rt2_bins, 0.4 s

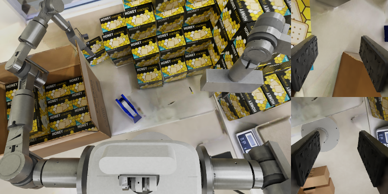R 280 -271 460, 0 0 -100, -5 -100 0, 41. L 634 338 194, -19 -37 -91, -81 -46 36, 46. Camera 52 -37 1179, 29 5 -95, 0 -100 -5

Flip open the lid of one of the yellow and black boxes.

0 128 128 128 128 128 128 147 126 123 106 96 139 136 130
